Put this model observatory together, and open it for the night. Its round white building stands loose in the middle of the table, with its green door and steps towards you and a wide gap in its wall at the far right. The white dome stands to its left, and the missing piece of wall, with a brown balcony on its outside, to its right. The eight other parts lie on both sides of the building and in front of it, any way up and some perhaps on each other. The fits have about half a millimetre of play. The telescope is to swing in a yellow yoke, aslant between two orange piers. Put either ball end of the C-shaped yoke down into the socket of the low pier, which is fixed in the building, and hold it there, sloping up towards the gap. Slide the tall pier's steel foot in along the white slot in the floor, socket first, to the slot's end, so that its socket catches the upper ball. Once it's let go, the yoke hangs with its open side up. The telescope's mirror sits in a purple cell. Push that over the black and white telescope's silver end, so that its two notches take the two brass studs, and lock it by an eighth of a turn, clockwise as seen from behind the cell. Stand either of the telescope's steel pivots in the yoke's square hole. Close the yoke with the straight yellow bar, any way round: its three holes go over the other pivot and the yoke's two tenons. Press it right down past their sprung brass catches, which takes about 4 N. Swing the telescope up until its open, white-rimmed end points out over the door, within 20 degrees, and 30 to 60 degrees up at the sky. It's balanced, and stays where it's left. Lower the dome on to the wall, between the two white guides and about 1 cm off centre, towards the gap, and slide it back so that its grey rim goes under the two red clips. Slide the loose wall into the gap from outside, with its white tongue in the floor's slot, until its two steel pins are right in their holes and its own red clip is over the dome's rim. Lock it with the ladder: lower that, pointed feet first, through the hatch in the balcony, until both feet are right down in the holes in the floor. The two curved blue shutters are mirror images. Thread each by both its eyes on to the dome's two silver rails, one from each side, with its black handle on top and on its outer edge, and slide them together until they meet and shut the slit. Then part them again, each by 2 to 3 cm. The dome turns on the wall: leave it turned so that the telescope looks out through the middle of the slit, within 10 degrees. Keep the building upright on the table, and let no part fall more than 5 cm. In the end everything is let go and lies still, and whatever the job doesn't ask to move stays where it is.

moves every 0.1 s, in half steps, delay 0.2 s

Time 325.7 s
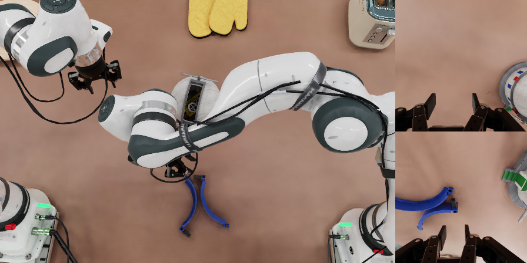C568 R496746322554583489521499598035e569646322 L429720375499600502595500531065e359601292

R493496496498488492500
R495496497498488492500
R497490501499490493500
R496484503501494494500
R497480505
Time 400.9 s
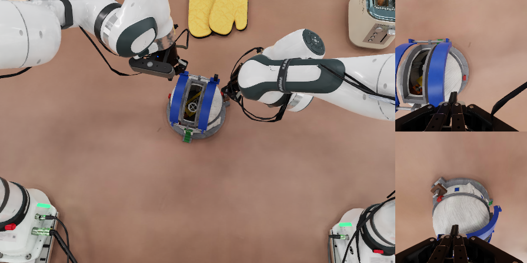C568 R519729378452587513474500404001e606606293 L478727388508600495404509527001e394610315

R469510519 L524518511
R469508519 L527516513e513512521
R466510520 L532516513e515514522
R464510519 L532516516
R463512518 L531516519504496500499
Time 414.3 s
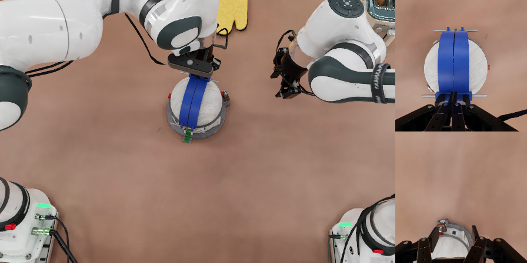C568 R557717375484599505517508402060e646605293 L500725390498600498404499529002e406621326

L497504496503498499530
L496502495503498499517
L496498495
L496496495
L496492495
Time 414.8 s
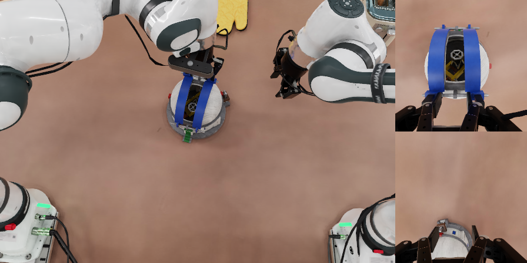C568 R557717375484599505517508402060e646605293 L501726391500600499404500529046e406621325

L496492495
L496492498
L496496500
hold
L498502504
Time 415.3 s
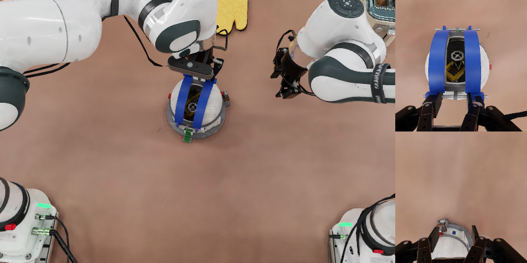C568 R557717375484599505517508402060e646605293 L501725390500600500404500529046e406620325

L498502504499500502512
L501502503500500500512
L501502503500500500512
hold
hold
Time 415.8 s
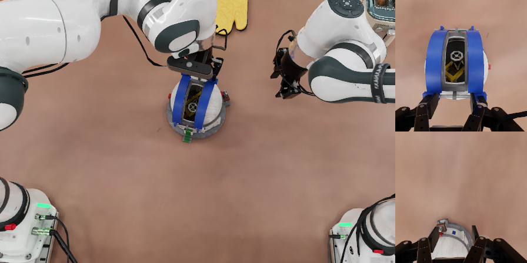C568 R557717375484599505517508402060e646605293 L500725390500600500404500529058e405620324

hold
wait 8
L502502501498500499486
L502502501498500499486
L502502501498500499487
hold
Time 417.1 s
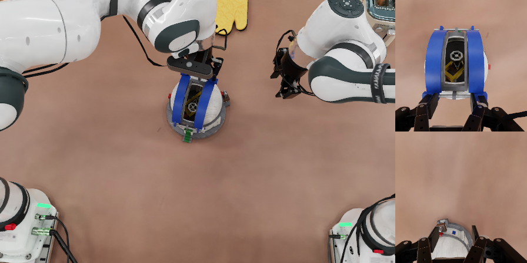C568 R557717375484599505517508402060e646605293 L500725390500600500404500528052e405620324

hold
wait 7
L503492499
L503486499
L503474499
L501464498
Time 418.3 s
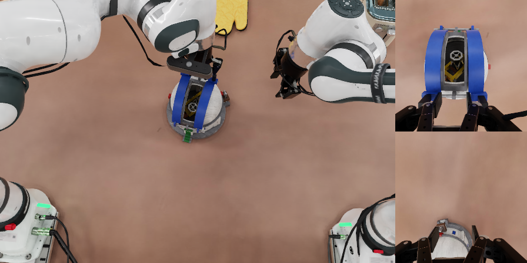C568 R557717375484599505517508402060e646605293 L500725390500600500404500528045e405620325

L497454496
L493446492
L492432493495500504500
L490422492494500506500
L490426492494500506500
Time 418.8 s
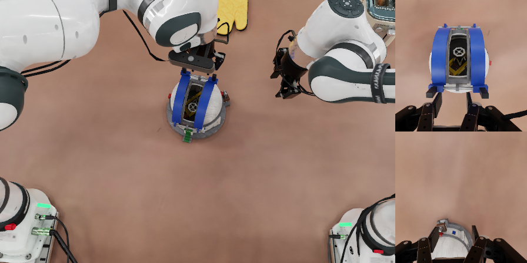C568 R557717375484599505517508402060e646605293 L502720392501600501404501528045e405620325

L492436493495500504500
L491458491
L490476490
L488486489
L486490488
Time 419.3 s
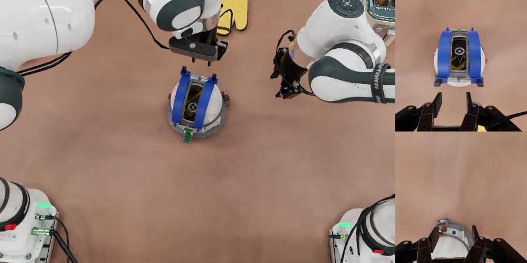C568 R557717375484599505517508402060e646605293 L502710393500600499404500528045e405620324

L486492488
L490490490
L493490492
L494492494
L497496496
